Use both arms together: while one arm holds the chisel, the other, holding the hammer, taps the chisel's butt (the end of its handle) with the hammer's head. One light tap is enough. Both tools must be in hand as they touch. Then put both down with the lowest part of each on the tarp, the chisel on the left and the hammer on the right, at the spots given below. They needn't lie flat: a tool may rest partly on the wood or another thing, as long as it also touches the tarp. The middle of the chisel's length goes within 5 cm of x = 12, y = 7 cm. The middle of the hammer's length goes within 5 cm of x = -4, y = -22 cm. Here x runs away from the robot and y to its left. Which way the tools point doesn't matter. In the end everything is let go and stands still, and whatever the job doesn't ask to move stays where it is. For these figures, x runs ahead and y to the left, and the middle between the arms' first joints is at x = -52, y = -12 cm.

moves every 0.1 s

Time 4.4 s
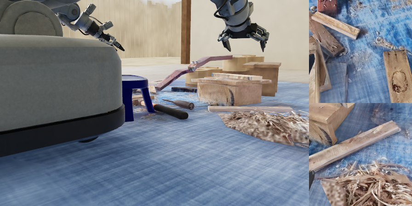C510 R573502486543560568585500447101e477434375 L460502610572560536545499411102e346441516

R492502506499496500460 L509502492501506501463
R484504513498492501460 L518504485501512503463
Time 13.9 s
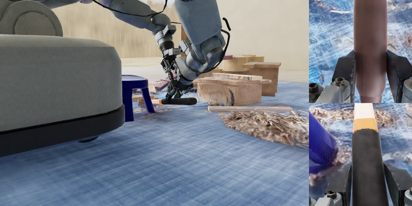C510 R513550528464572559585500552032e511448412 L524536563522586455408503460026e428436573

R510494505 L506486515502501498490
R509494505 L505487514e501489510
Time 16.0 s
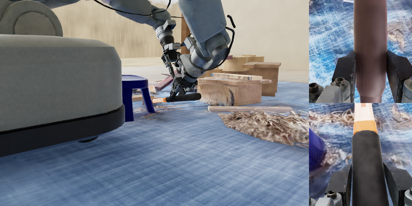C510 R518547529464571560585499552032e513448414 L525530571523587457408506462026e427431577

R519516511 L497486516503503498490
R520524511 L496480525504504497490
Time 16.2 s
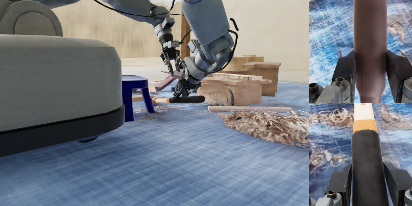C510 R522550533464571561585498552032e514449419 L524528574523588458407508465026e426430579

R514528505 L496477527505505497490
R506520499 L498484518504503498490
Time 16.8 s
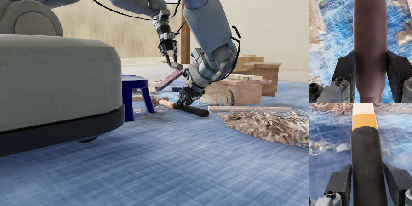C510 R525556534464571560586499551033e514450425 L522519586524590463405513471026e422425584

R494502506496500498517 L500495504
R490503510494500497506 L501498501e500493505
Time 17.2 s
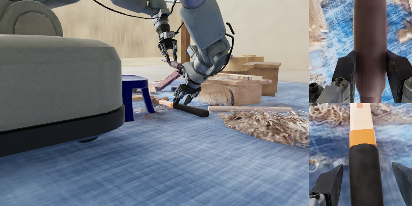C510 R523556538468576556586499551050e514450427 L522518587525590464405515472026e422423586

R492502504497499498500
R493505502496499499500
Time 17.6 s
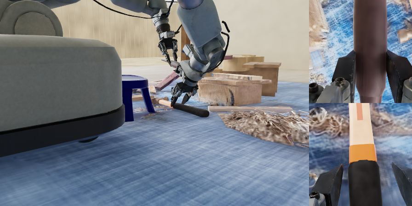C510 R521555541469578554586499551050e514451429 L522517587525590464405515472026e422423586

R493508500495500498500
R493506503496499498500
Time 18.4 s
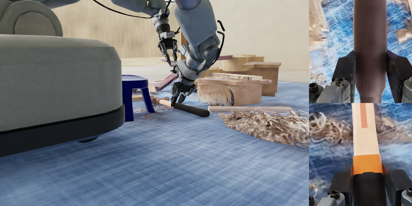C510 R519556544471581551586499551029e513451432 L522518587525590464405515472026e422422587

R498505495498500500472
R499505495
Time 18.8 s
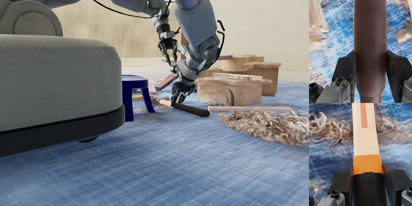C510 R519556544471581550586499551029e513451432 L522518587525590464405515472026e422422587

R499505495
R499505495
R499505495
R499505495
R499505495
R499505495
R499505495
R499505495
R499505495
R499505495
R499505495499500500514
R499505495499500500512
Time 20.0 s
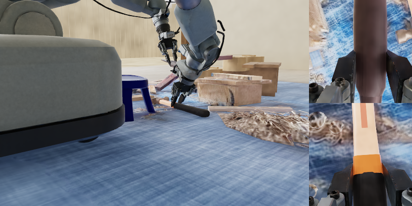C510 R519557543471581550586499551033e513451432 L522518587525590464405515472026e422422587

R499505495499500500511
R499501499
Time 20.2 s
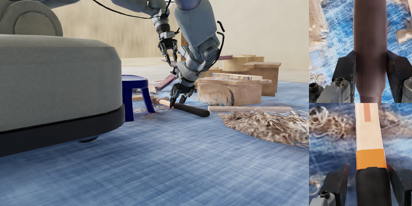C510 R519558543471582550586499551039e513451432 L522518587525590464405515472026e422422587

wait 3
R500500499
R500499499
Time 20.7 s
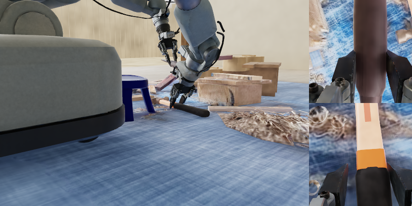C510 R519558542471582550586499551040e513451432 L522518587525590464405515472026e422422587

R500499499500500500460
R500499500500500500460
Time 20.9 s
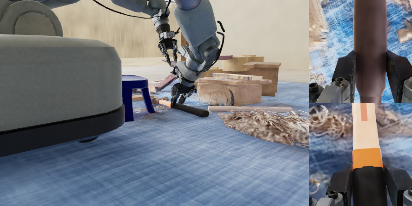C510 R519558542471582550586499551031e513451432 L522518587525590464405515472026e422422587

R499499500500500500469
R500499500500500500469
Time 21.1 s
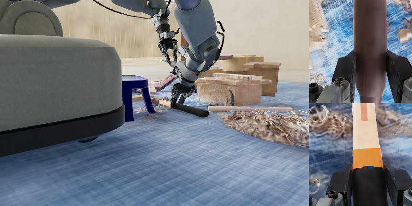C510 R519558542471582550586499551031e513451432 L522517587525590464405515472026e422422587

R500499500500500500469
R501491499500497499490
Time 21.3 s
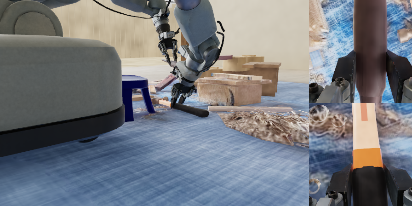C510 R519557542471582549586500552031e514451431 L522517587525590464405515472026e422422587

R503483497500495498490
R509471498500491495490
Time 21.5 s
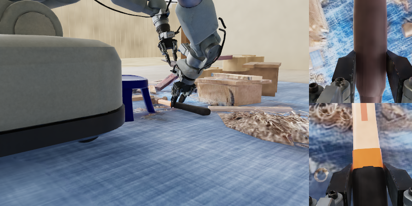C510 R519556539470583547584500554031e515451430 L522517587525590464405515472026e422422587

R512461501500487492490
R510470506501490494490
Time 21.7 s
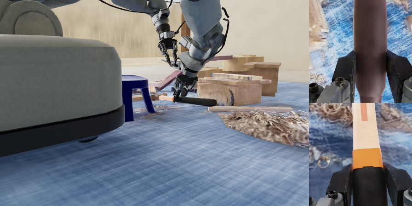C510 R521550537471586543579497561031e519448428 L522517587525590464405515472026e422422587

R510471506501489494490
R513469499499485493490
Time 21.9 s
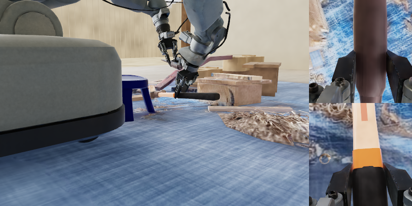C510 R522546537470587540574495567031e521446428 L522517587525590464405515472026e422422587

R514474502501490494490
R516473506502490494490 Le502495503
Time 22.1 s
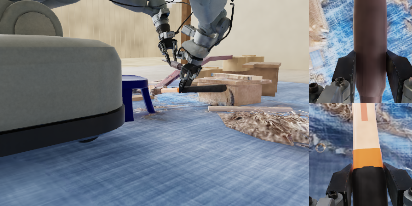C510 R526540536471589536567492574031e526443427 L522517587525590464405515471026e422422587

R516471499499485493490 Le502495503
R517475503500489494490 L499500502
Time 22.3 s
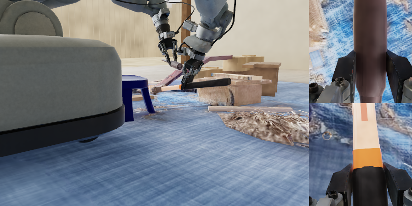C510 R529536535472590532559490580031e530440428 L522517587525590464405515472026e422421587

R519474505501489493490
R519474498499485492490
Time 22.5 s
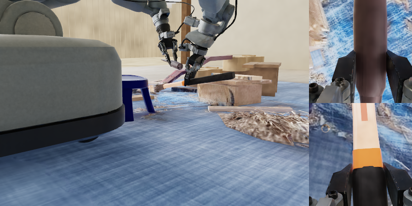C510 R531533534472591530554489584031e531438428 L522517587525590464405515472026e422421587

R518478502501490494490
R520476506501490494490
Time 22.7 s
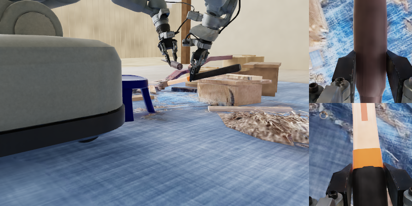C510 R536528533475593526544487589031e535435429 L522518587525590464405515472026e422421588

R521475500499485493490
R521477504501490494490
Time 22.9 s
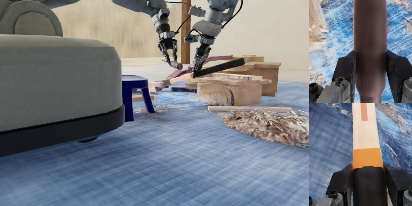C510 R540524532477595522535487593031e538432431 L522518587525590464405515472026e422421588

R521478505501490494490
R522476501499485492490
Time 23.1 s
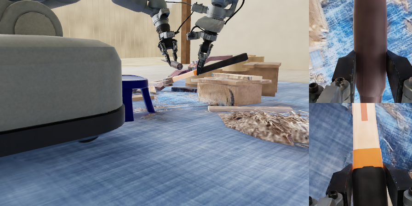C510 R543521531478596519526487596031e540430432 L522517587525590464405515472026e422421588

R521479504500490493490e516480507
R522478506500490494490e517478508 L501500497
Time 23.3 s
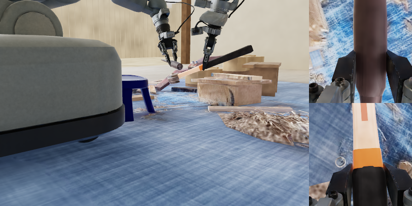C510 R547517532481597517518486597031e543426433 L522517587525590464405515472026e422421588

R524477503499486493490 L502500493
R523480506500491494490 L502500493
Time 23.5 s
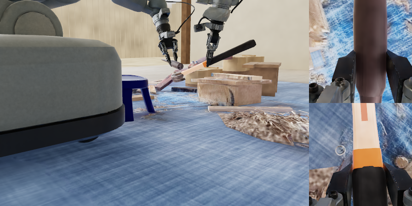C510 R550514532483598515509487599031e545423435 L522517586525590464405515471026e422421588

R523480508500490493490 L502501489
R524480508499486492490e514477515 L502503486
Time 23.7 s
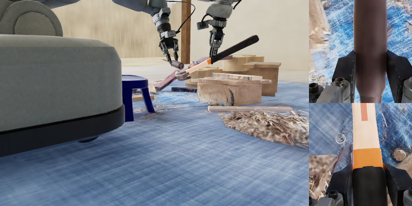C510 R555511532487599512500488599031e547420437 L523517585525590464406515471026e422421588

R520481511500490494490e514477513 L501503487
R517483515500492495490 L499505487
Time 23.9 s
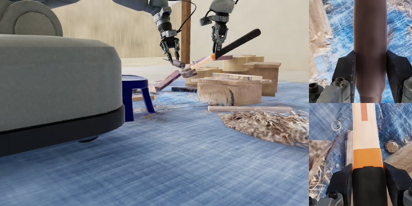C510 R558507534490599511494488599031e550416439 L524516584526590465405516471026e422421588

R514487515499491495490 L498506487
R512485519500491495490 L498507486
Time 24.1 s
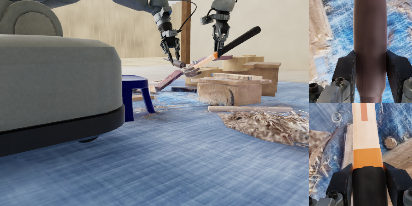C510 R561505536493599509485490598031e551414443 L524516583526590465406516471026e422421587

R511487516500493496490e508482516 L498507487
R507492513500495496490e508481514 L497506489
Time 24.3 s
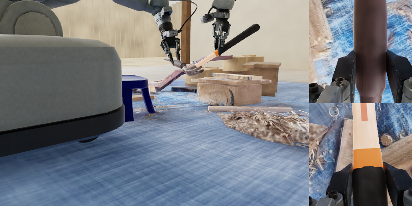C510 R561504538494599508481491598031e552412445 L525516582526590465406516471026e422421587

R505493513500495496490 L497506491
R501494512501496498490 L496506492
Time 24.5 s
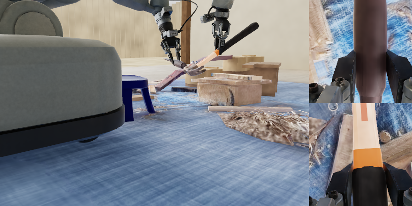C510 R562504540497600507478492597031e553410448 L525516581526590465405516471026e422421587

R501494512501496498490 L496507492
R503495511500497498490e504488511 L496507492
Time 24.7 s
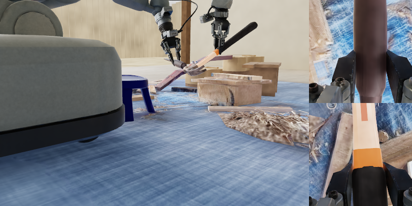C510 R562503541497600507475493596031e553409450 L525516581526590465406516471026e422421587

R501495513500497498490e504486513 L496506492
R503494511501497497490 L497506491
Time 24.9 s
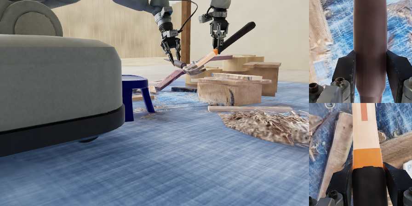C510 R562503543499600506472493596031e553407452 L525516581526590465406516471026e422421587

R503495507 L496506492
R502496505 L496506493
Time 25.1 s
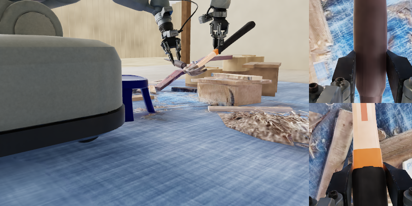C510 R562503543499600506471494596031e553406452 L525516580526590465405516471026e422421587

R501495505 L496506494
R501495505 L496506494
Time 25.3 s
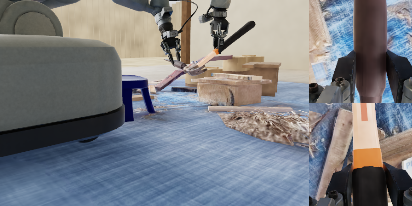C510 R562502544500600507471494596031e553406452 L525517580525590464405515471026e422422587

R501496504 L497504495
R500498503 L498502497
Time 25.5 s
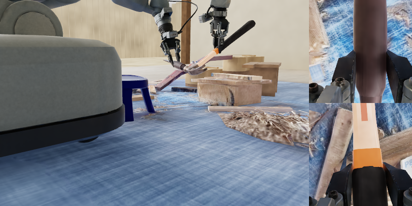C510 R562502544500600507471493596031e554406452 L524518579525590464405515472026e422422587

R500498502 L499501499
R500499502
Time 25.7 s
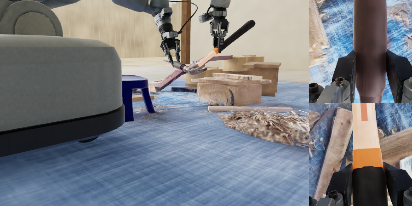C510 R562502544500600507471493596031e554406452 L524518579525590464405515472026e422422587

hold
hold
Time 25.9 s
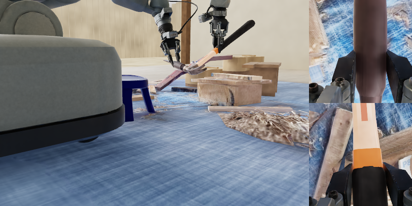C510 R562502545500600507471493595031e554406452 L524518579525590464405515472026e422422587

hold
hold
R498498511
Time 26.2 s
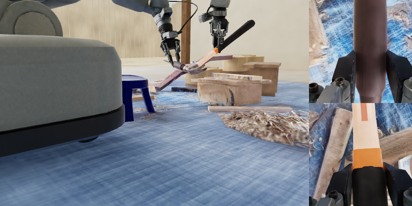C510 R562502545500600507471493596031e553406453 L524518579525590464405515472026e422422587

R494497521
R491496527
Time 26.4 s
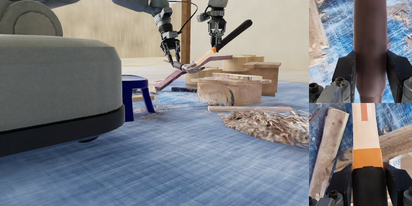C510 R560501550500600508471493595031e552406458 L524518579525590464405515472026e422422587

R493498524
R498500513e499490517
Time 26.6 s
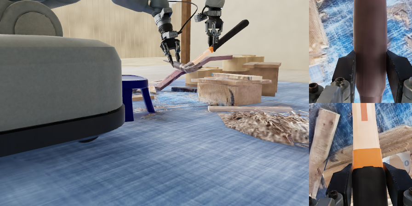C510 R559501555500600508471493595031e551406462 L524518579525590464405515471026e422422587

R500500505e502488509
R502499502 L501499497
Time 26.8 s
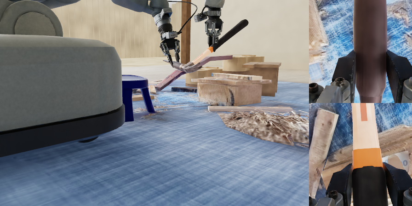C510 R559501555500600507471493595031e552404463 L524518579525590464405515471026e422422587

R502501494 L501499497
R503502488 L501500497
